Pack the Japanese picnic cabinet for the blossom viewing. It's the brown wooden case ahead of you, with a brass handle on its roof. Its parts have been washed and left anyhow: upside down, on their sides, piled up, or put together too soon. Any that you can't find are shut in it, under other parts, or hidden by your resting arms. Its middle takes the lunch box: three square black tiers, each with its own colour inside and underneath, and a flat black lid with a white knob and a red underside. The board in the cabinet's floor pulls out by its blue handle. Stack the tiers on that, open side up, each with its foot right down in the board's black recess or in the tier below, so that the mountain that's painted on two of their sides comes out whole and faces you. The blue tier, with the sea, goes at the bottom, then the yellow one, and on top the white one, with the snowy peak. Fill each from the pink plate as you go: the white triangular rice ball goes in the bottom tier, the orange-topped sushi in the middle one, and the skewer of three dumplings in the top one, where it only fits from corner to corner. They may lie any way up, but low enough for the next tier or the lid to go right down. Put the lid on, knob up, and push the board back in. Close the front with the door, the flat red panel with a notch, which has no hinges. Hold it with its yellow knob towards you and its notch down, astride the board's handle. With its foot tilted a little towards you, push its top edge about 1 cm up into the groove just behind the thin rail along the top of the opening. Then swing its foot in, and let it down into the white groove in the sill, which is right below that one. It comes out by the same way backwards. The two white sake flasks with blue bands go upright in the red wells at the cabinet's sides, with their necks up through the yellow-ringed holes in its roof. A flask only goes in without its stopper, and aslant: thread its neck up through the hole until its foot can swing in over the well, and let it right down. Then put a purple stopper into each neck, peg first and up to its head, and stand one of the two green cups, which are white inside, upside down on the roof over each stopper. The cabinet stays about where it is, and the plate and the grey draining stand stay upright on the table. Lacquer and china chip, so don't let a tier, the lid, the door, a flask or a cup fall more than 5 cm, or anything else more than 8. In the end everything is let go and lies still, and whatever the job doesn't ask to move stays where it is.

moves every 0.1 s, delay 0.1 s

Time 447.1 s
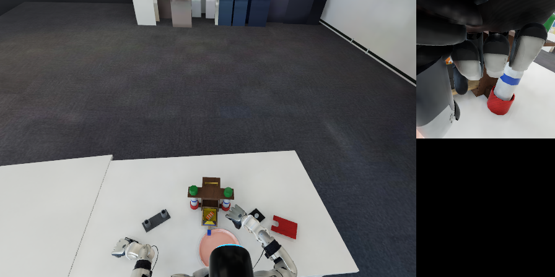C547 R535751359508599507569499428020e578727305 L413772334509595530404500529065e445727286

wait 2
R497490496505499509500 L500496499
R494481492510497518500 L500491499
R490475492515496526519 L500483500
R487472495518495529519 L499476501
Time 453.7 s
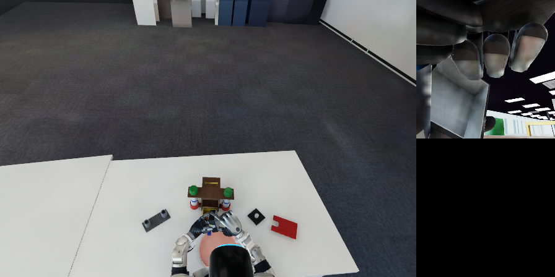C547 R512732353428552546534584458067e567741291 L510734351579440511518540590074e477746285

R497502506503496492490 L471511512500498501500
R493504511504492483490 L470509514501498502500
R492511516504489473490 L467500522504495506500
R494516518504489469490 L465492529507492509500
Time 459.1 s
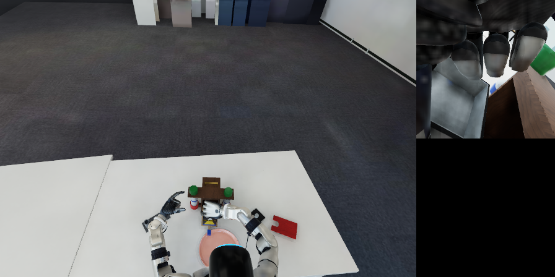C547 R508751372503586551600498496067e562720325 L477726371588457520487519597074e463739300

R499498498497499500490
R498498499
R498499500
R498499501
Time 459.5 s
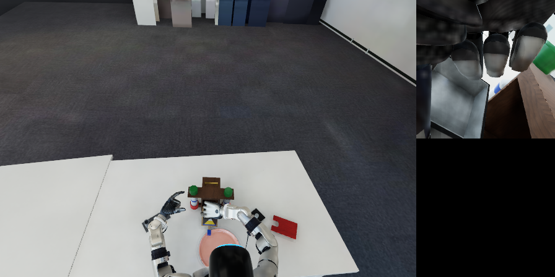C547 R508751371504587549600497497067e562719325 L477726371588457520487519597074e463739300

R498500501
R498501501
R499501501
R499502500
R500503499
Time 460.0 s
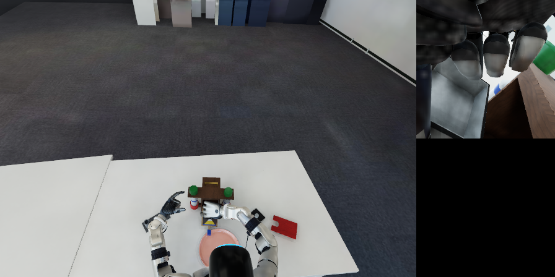C547 R508751371503587549600499497067e562719325 L477726371588457520487519597074e463739300

R500503499
R500500500
hold
hold
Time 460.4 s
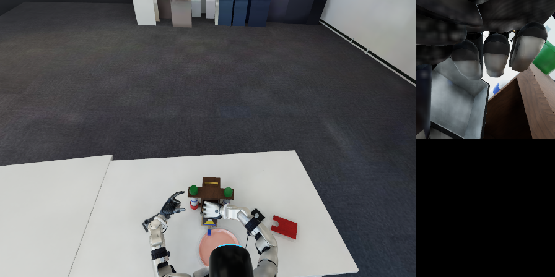C547 R508751371503587549600499497067e562720325 L477726371588457520487519597074e463739300

hold
R500500500500500500514
R500500500500500500514
R500500500500500500511
hold
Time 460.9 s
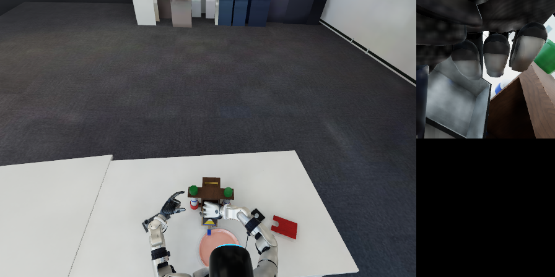C547 R508752371503587549600498497074e562720325 L477726371588457520487519597074e463739300

hold
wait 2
R500493500
R500487499
R499479497
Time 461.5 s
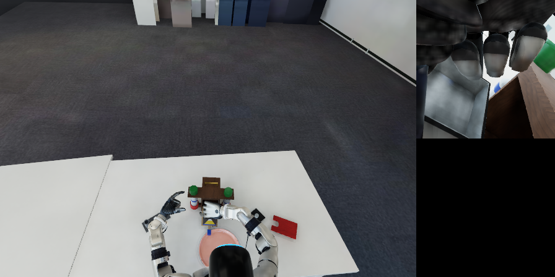C547 R508751371504587549600498496075e562719325 L477726371588457520487519597074e463739300

R499473496
R500473494500498500500
R502476493501496500500
R508487485501489498486
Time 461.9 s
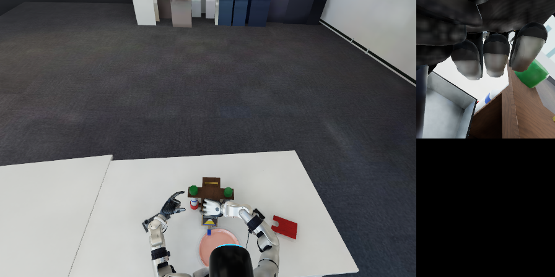C547 R508743370504587549600497497075e564717326 L477726371588457520487519597074e463739300

R512495477501483496486
R512508467498477494479
R509518460496474492486
R505527457495472489480
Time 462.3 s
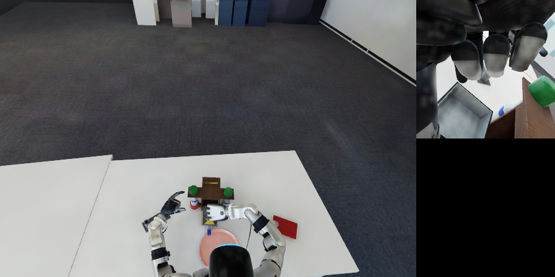C547 R513742362498587549598493517052e568714325 L477726371588457520487519597074e463739300

R501529456496471488485
R498530456497468488495
R496530456498465489500
R500525461499463491500
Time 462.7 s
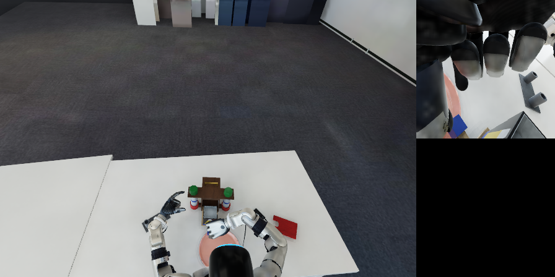C547 R513751347491590543584483552034e569714325 L477726371588457520487519597074e463739300

R504521466499462493500
R513514471497462496500
R519510473494462498500e502473508
R526506474491463499500e501462510
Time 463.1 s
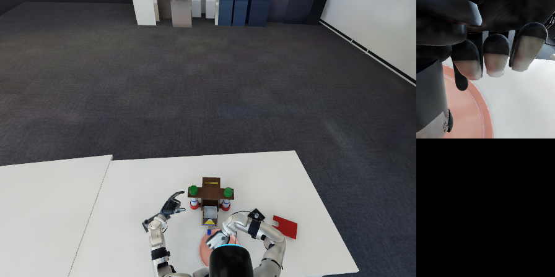C547 R514757335478591534551481584034e567711327 L477726371588457520487519597074e463739300

R531505473487464499500
R531508476485469497500
R529510481486473496500
R517511489491484497500
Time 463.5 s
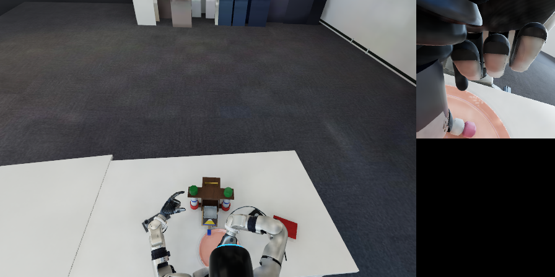C547 R523757327469595510511493599034e565700330 L477726371588457520487519597074e463739300

R508512495495492498500
R503508499498498498500e491499503
R502505501e494497502
R502502501
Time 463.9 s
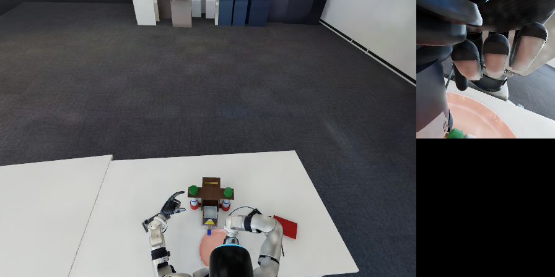C547 R525760325470595501498499600034e561698332 L477726371588457520487519597074e463739300

R502501501
R502501501
R501501501
hold
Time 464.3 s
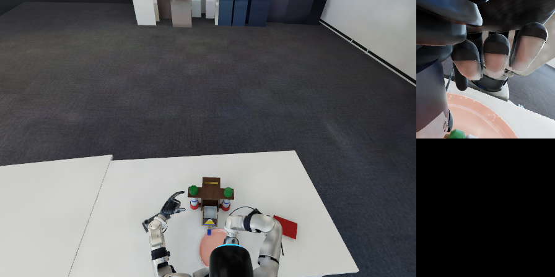C547 R525760325471596500499499600034e560698332 L477726371588457520487519597074e463739300

hold
hold
hold
R493504501
R487509501
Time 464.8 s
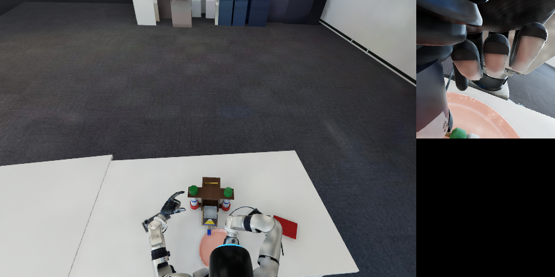C547 R525760325471596501499499600034e560698332 L477726371588457520487519597074e463739300

R484512501
R486513502
R489514502e483505503
R492515502e483504503
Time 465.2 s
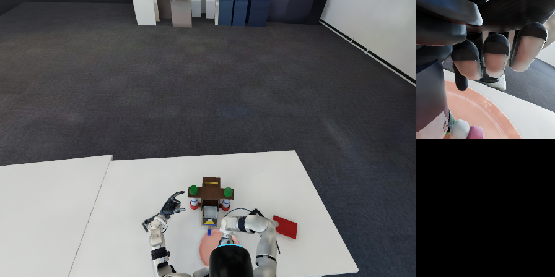C547 R520765325471596501499499600034e555702333 L477726371588457520487519597074e463739300

R495516501
R497518501
R498515501
R499512501
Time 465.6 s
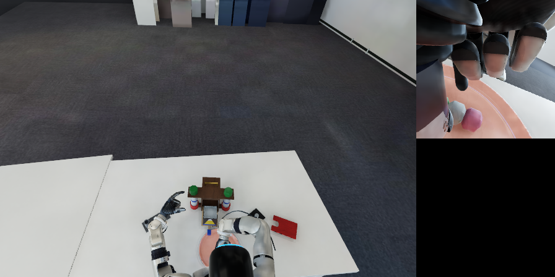C547 R518770325471596501500499600034e550704333 L477727371588457520487519597074e463739300

R500507501e490499501
R501505500e489496501
R501503500500501500468
R503502500500502500468
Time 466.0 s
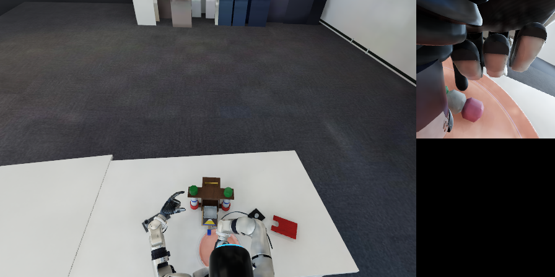C547 R517772325471596501499499600025e547705333 L477727371588457520487519597074e463739300

R501501500500501500488
R501501500500500500488
R501501500500500500488
R501499500
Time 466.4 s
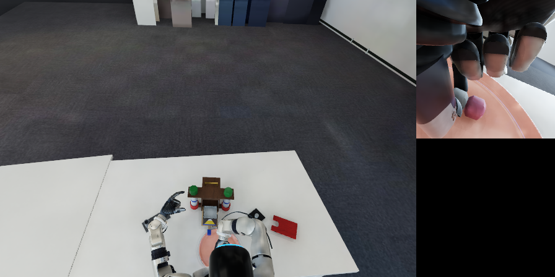C547 R517773325471596501500499600016e547705333 L477727371588457520487519597074e463739300

R501498499
R501498499
hold
hold
